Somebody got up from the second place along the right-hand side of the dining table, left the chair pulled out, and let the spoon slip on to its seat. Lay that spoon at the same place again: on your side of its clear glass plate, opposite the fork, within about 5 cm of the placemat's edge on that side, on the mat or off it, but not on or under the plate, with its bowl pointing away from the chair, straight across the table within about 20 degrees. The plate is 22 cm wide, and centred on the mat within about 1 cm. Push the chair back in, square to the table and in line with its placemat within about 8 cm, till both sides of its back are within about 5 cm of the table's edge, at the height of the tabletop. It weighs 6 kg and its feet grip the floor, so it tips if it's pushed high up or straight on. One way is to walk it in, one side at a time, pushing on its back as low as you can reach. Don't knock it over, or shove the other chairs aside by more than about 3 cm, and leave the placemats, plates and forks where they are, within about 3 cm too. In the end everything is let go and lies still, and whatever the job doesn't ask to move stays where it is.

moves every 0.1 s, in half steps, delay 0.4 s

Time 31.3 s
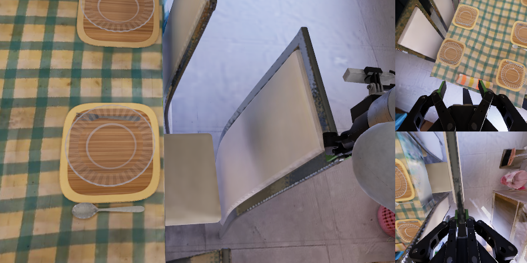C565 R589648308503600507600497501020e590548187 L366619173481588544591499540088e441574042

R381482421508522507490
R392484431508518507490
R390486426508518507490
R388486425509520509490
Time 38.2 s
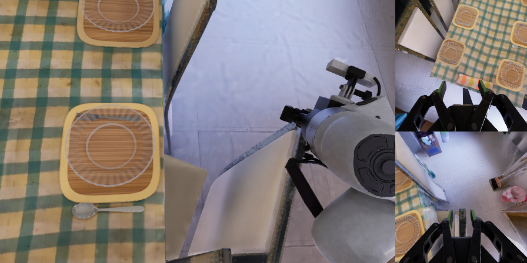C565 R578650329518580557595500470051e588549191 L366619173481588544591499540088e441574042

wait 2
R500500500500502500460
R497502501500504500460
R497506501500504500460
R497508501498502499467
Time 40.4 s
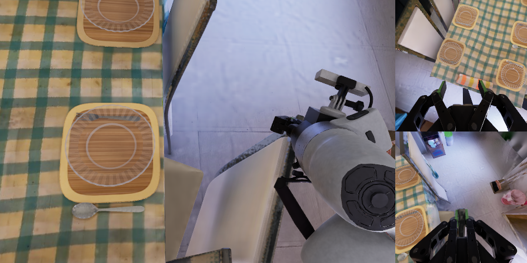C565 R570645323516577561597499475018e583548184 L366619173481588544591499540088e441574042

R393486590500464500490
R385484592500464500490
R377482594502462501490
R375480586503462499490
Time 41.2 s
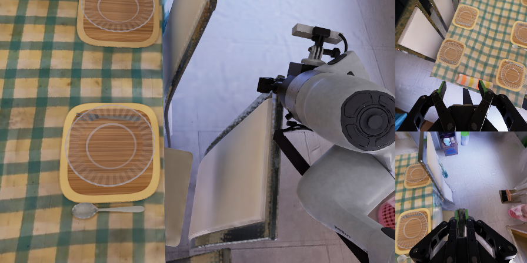C565 R563646347504578562600500494018e595554207 L366619173481588544591499540088e441574042

R360482571503462499490
R364482564503464499490
R358482563500462500490
R353482563500462500490
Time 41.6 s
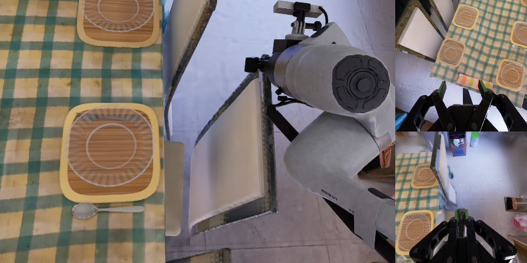C565 R555646359496578563600500506018e599561218 L366619173481588544591499540088e441574042

R357482556500464500490
R359482548500464500490
R361482540499466502490
R391494545497476501490
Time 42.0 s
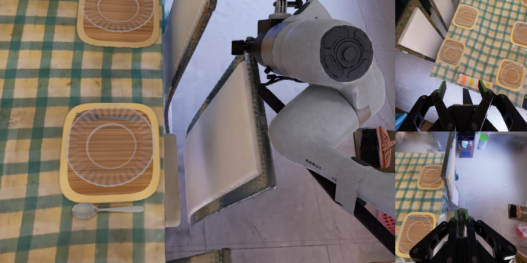C565 R547646370490577563599500516018e600569228 L366619173481588544591499540088e441574042

R415506551495486502490
R429506538495490502490
R442508539495492502490
R452508533494494499490
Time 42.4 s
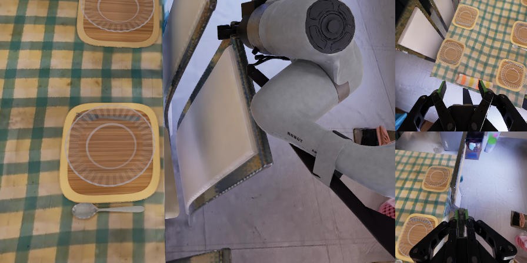C565 R539646379485577562597499525018e599578236 L366619173481588544591499540088e441574042

R458510531494496499490
R462510532496496500490
R465512531496494500490
R467512530498494499490
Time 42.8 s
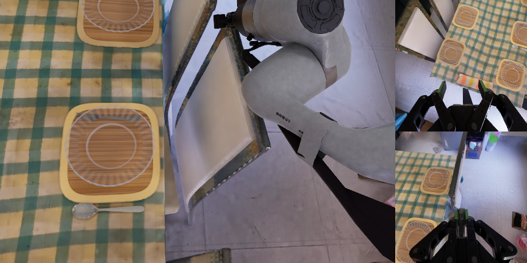C565 R539649387485578561597500524018e597586242 L366619173481588544591499540088e441574042

R472512521498494499490
R475512512500494500490
R478512502500494500490
R479512500501494498490
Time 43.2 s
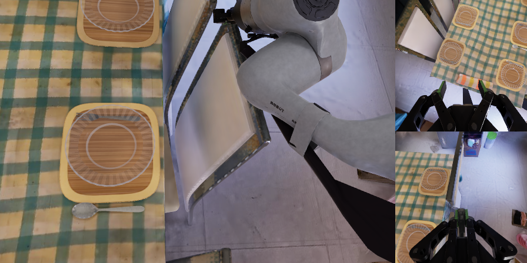C565 R539649390487580559598500521018e595589244 L366619173481588544591499540088e441574042

R479510500501494498532
R479508500501494498532
R479504500501494498532
R478502499498494499523
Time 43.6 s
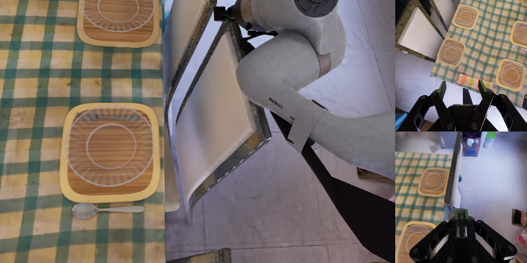C565 R539650391487580559598501520018e594590245 L366619173481588544591499540088e441574042

R475504495496494498509
R473506494496494498500
R473508492496492498500
R473510492496492498500
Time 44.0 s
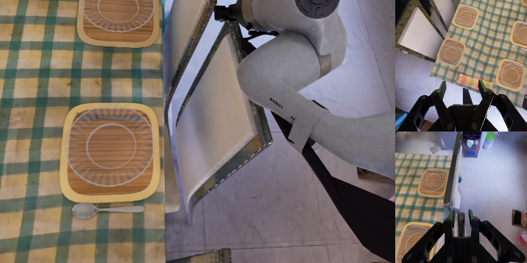C565 R540649392487579560598501520046e594590245 L366619173481588544591499540088e441574042

R473512492496492498500
R473512492496492498500
R473512492496492498500
R473512492496492498500
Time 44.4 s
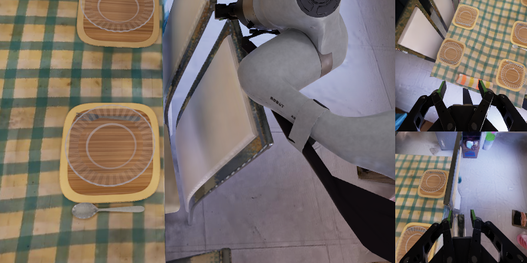C565 R540648392487579560598501520050e594590245 L366619173481588544591499540088e441574042

R473512492496492498500
R475510491496494498500
R484506496
R494502499
hold
R504498500
hold
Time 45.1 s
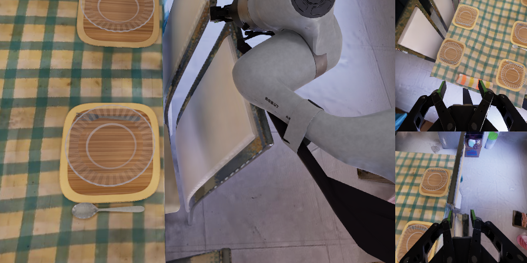C565 R537650391486580559598501522050e593591245 L366619173481588544591499540088e441574042

hold
R507500470492498498500
R515500440488498498500
R522500414482500495500
R531500389479500493500
R537498372475500491500
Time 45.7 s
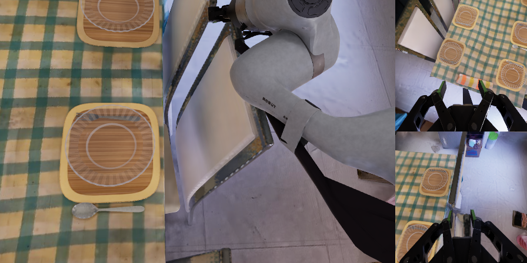C565 R537650391486580559597500522050e592590245 L366619173481588544591499540088e441574042

R538498365475500491500
R538500361475500491500
R539504359476498489500
R537506363476498489500
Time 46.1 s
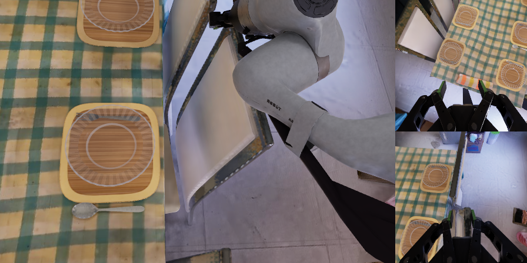C565 R537650385486583555597502523050e594586242 L366619173481588544591499540088e441574042

R540508362476498489500
R540506362476500489500
R540506365478500490500
R540506365479500488500
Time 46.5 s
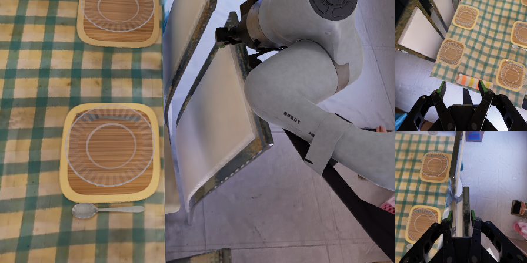C565 R540649373487587547597502522050e597577236 L366619173481588544591499540088e441574042

R541506363479500488500
R542506366479500488500
R542506366477500487500
R544506367478500486500
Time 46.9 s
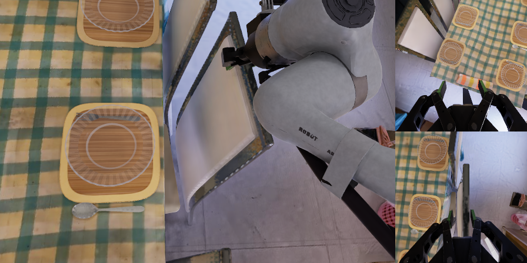C565 R543649358488592538597503523050e599568227 L366619173481588544591499540088e441574042

R544506376480500487500
R537506399486500488500
R539506409488502489500
R536508417488502489500
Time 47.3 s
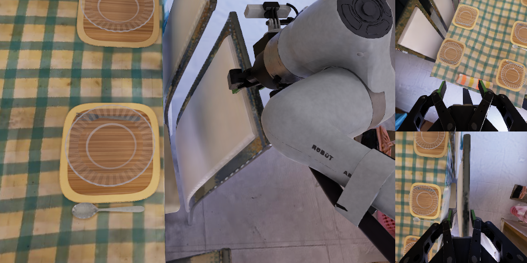C565 R546649342490596528597504523050e599561217 L366619173481588544591499540088e441574042

R534508423488502489500
R532508429490500490500
R530506437491500491500
R529506443492500489500
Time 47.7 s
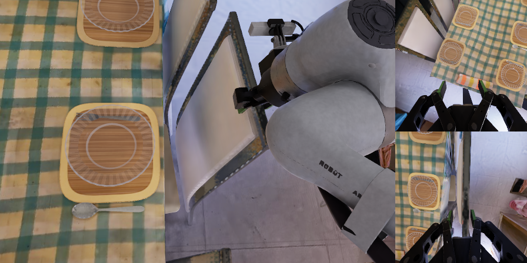C565 R549649331491597521597504523050e597556209 L366619173481588544591499540088e441574042

R530506446492502489500
R526508448494502490500
R526508448493502492500
R527508451494502490500
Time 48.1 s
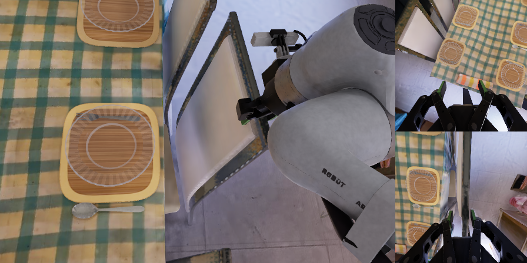C565 R550649325492598517597504524050e595554205 L366619173481588544591499540088e441574042

R527506455494502490500
R526506462496502491500
R523506467496502491500
R524508470498502492500
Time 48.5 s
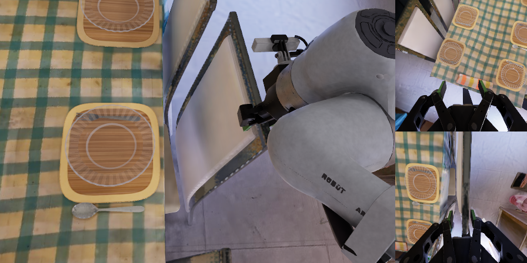C565 R551649322492599515597504523050e593553203 L366619173481588544591499540088e441574042

R524508470498502492500
R523508471498502492500
R523506471498500492500
R523506471498500492500
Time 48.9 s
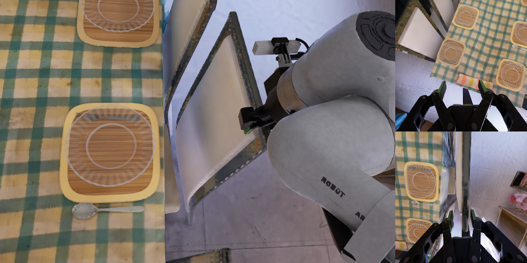C565 R551649321493599515597503523050e592552201 L366619173481588544591499540088e441574042

R523506471498502492500
R523506471498502492500
R523506471498502492500
R523506471498502492500
R523508471498502492500
R523508471497502494500
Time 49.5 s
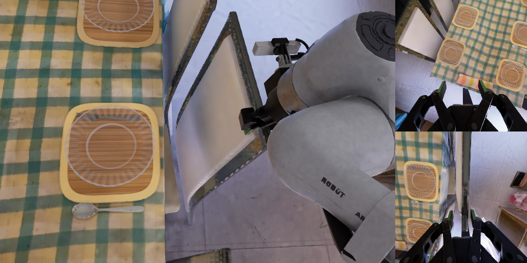C565 R551649321493599515597503524050e592552201 L366619173481588544591499540088e441574042

R519506474497502494500
R516504479498502495500
R512502482498500495500
R512502482
R512504482
R514504483
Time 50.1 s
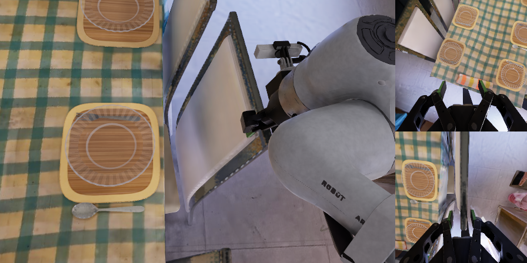C565 R552650319494599514597502523050e592552200 L366619173481588544591499540088e441574042

R514504483
R514502483
R514502483
R512502482
R512504482
R514506487498502495460
R516508493498504495460
R516510493498504495460
R516512493498504495467
R492502514496508495482
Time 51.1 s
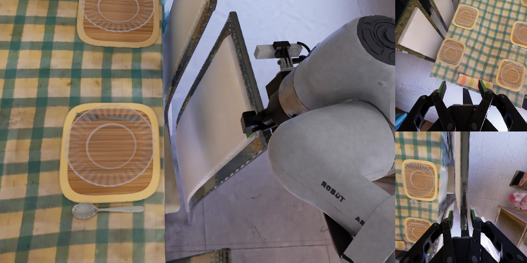C565 R552649319494599514597502523050e592552200 L366619173481588544591499540088e441574042

R475490537494512494482
R469486547492514493483
R450476566493516496490
R432468581496516500490
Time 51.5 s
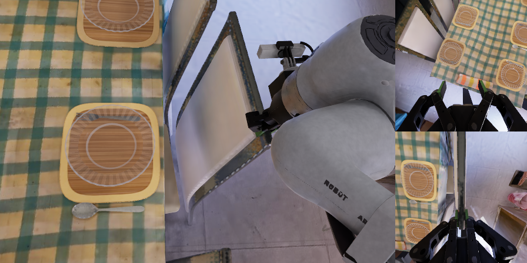C565 R554649319495599514597502523018e592552201 L366619173481588544591499540088e441574042

R423466578499514502490
R418466569503512504490
R415470542504512505490
R412476518506514506490
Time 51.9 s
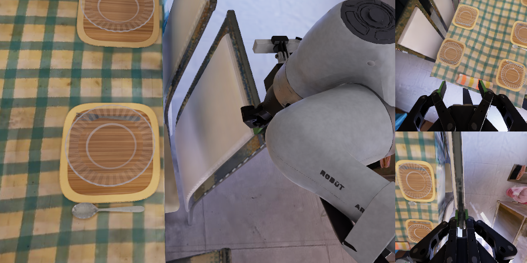C565 R553649320499600510598499518018e594553205 L366619173481588544591499540088e441574042

R412478490508516507490
R411482471509520505490
R405484448511524506490
R400484424511526506490
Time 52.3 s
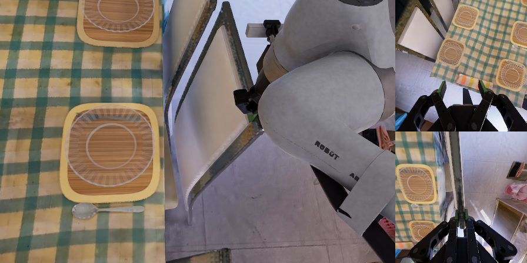C565 R549647326502600506599498514019e596558213 L366619173481588544591499540088e441574042

R408486435511522506490
R408488431512522507490
R408490431512522507490
R410490435512522507490
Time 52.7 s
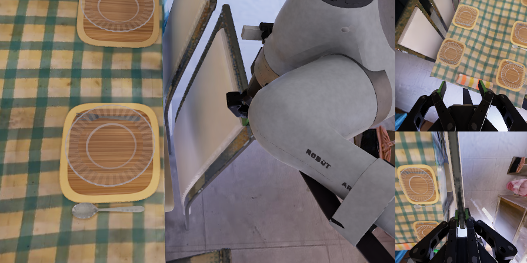C565 R546646321503600505600497507019e594557211 L366619173481588544591499540088e441574042

R406490430512524507490
R402490430512526507490
R406490439512524507490
R408490447512522507490
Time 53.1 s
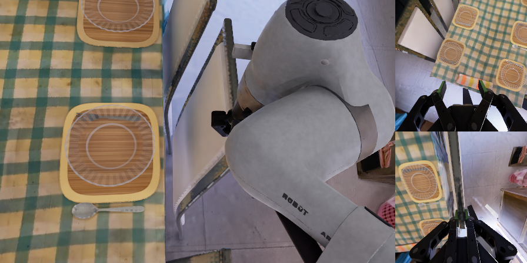C565 R539645310504600505600496498019e588552202 L366619173481588544591499540088e441574042

R412488456512520507490
R442500456516510509490
R470512451518500510490
R482512467518496508490
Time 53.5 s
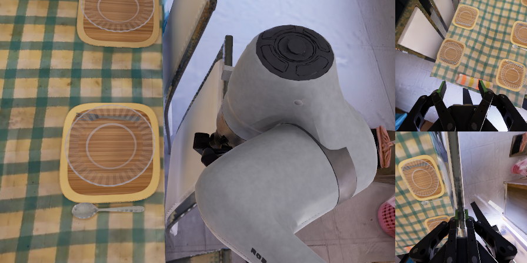C565 R532646298505600504599495487019e583550192 L366619173481588544591499540088e441574042

R502518467519490506490
R518522467520486504490
R530522471519486506490
R523520474516490504490
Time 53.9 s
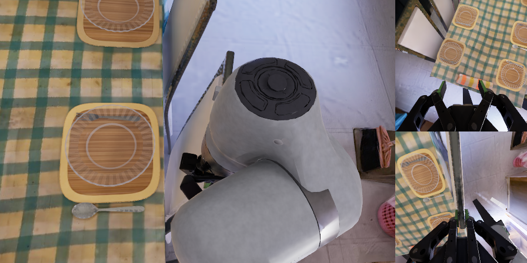C565 R528647289505600504598496483019e578549183 L366619173481588544591499540088e441574042

R515520476512496500490
R513514480506500497532
R510512485505500496532
R514510517509500496532
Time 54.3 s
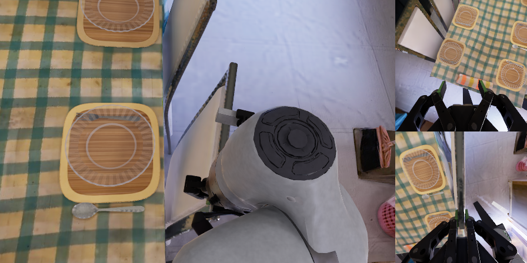C565 R529649283501600510599500488018e574549171 L366619173481588544591499540088e441574042

R517506548514500496523
R521502578519502495509
R522506572515502494500
R517512580514502496500
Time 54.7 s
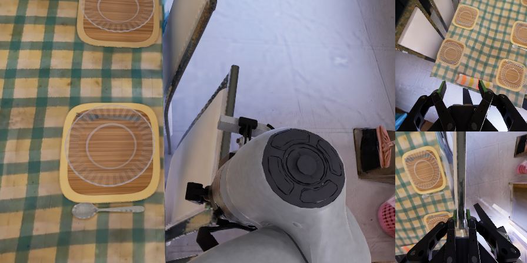C565 R530650282500599513599501489035e573549167 L366619173481588544591499540088e441574042

R509514592515504497500
R506512606517504498500
R500512587512504500500
R499512589511502501500
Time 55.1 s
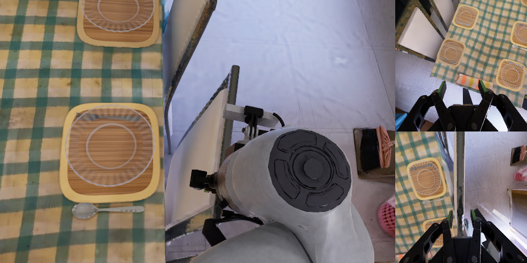C565 R532648288501598521599501490051e573549168 L366619173481588544591499540088e441574042

R500510596513502501500
R501508606518504501500
R496510587512504502500
R495512588513502505500
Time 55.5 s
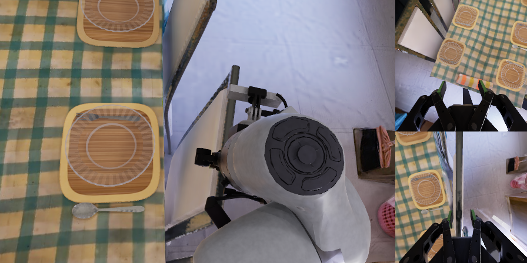C565 R535648301504595530599499490051e576549177 L366619173481588544591499540087e441574042

R493512595513502505500
R497510605519502503500
R496512587513502505500
R495514591513502505500
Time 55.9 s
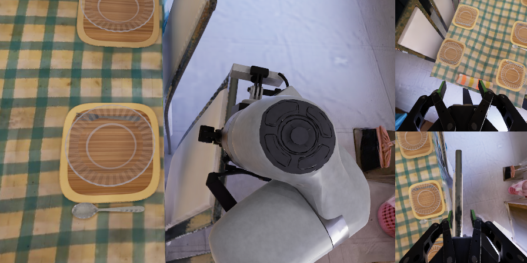C565 R537648312506593537599498489051e580549187 L366619173481588544591499540087e441574042

R493516595514500503500
R492514601517500502500
R488516585514500503500
R486518579513502505500
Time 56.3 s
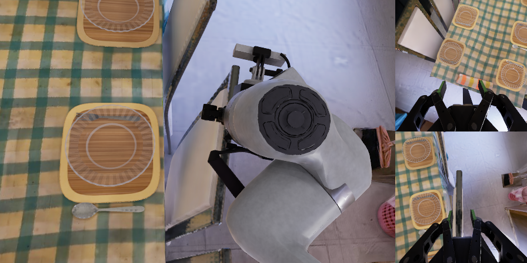C565 R538648324507589545599498489051e586551197 L366619173481588544591499540087e441574042

R486516570511502504500
R488514564512502502500
R489514558511500501500
R488514551510500503500
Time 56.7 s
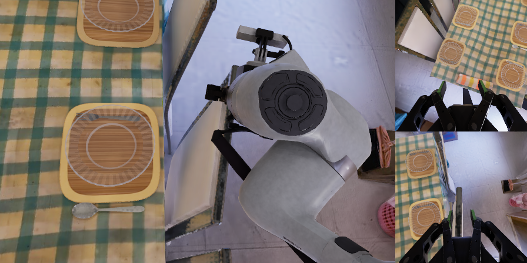C565 R540648337507585551599498489051e591555207 L366619173481588544591499540087e441574042

R487516543508500502500
R488516539508502502500
R487516536508502502500
R488516534508502502500
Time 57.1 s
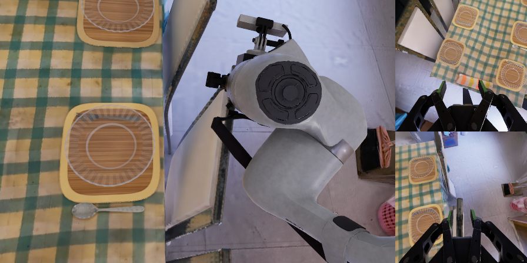C565 R541648344507583555599499489051e592557213 L366619173481588544591499540087e441574042

R488516534508500502500
R488516530505500503500
R486516525
R485516519
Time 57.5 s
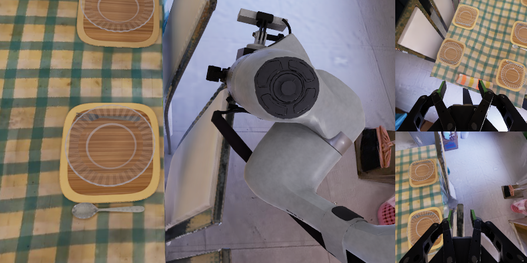C565 R541647348508582557599499489051e593559215 L366619173481588544591499540087e441574042

R487516516
R486516513
R488516514
R488516514
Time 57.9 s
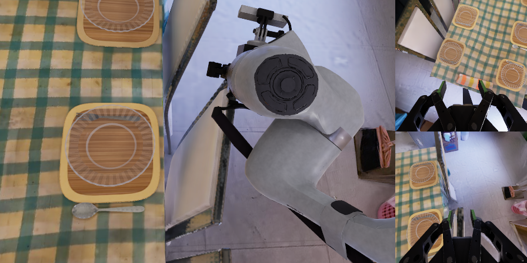C565 R541647351507581558599499489051e593560217 L366619173481588544591499540087e441574042

R488516514
R488518514
R488518514
R489516512
R490512510
R492510510
R492508510
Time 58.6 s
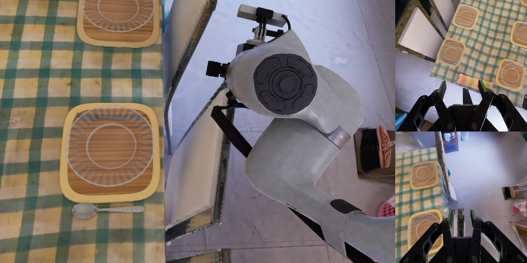C565 R541648351507581559599499489051e593560217 L366619173481588544591499540087e441574042

R492508510
R492508510
R492510507
R492510507
R492510507
R494508506
R496506507
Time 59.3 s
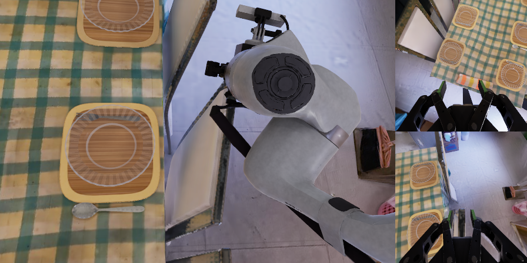C565 R540648352507581559599499489051e593561218 L366619173481588544591499540087e441574042

R496506507
R494506506
R494506506
R494506506
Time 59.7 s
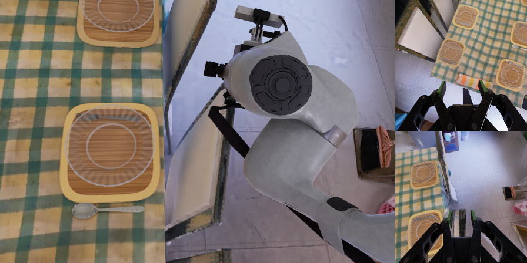C565 R540649352507581559599500489051e593561219 L366619173481588544591499540087e441574042

R495506504
R496508503502502501460
R497510496502504501460
R497510496502504501460
R497510496502504501466
R481498471503496499481
R468488446504490500482
R462484436505488498482
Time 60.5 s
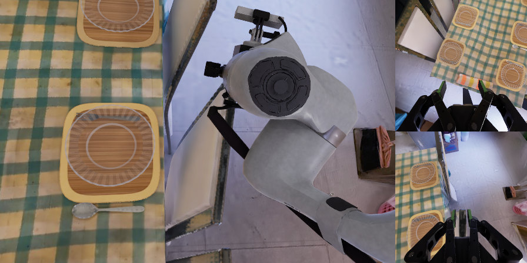C565 R540649352507580559599500488027e593561219 L366619173481588544591499540087e441574042

R447474418505484498490
R431466402506482497490
R423466407506484497490
R418466416506486497490
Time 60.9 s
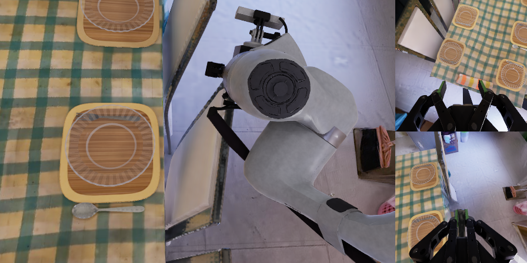C565 R540649352507580560599501488018e593561218 L366619173481588544591499540087e441574042

R412470440504484497490
R408476463503482499490
R407480487503480499490
R405482507503476499490
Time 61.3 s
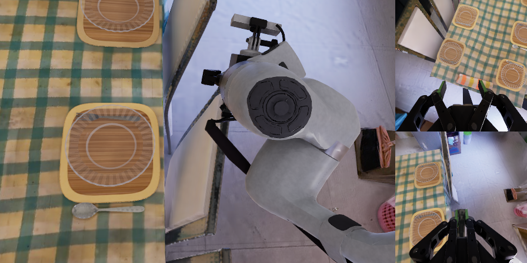C565 R537647347505578562600500491018e591558214 L366619173481588544591499540087e441574042

R394484531502470501490
R386484554502466501490
R377486569500464500490
R372486578500462500490
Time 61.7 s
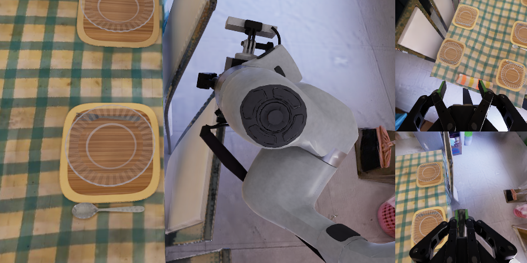C565 R535646345505578563600500493018e591557213 L366619173481588544591499540087e441574042

R378486563502466501490
R383486550502468501490
R388486537502470501490
R415496538498482499490
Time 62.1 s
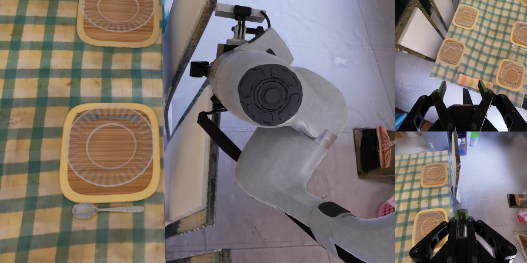C565 R530645353500578563600500501018e591562220 L366619173481588544591499540087e441574042

R438506541496490500490
R445506529496494500490
R458508527495494502490
R469510519495496502490
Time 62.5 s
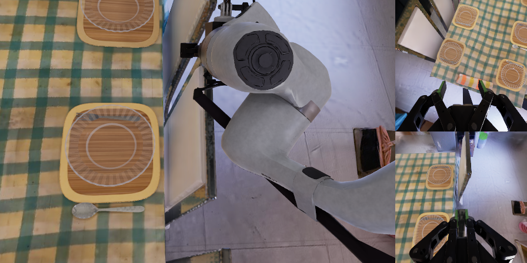C565 R524646364494578563600500510018e592570230 L366619173481588544591499540087e441574042

R474510518495498502490
R479512518495498502490
R483512518495498502490
R486514517495498502490
